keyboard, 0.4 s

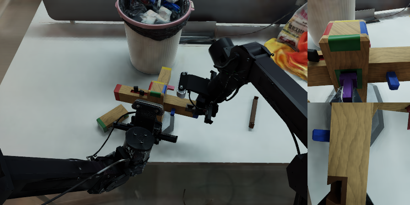R 139 575 394, -35 93 9, 25 0 97, 32. L 5 567 369, 25 25 93, 97 0 -26, 9. Camera 716, 2 81 58, 100 -2 0

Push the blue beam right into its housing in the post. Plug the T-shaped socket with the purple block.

R> x14 L> d1 w3 x9
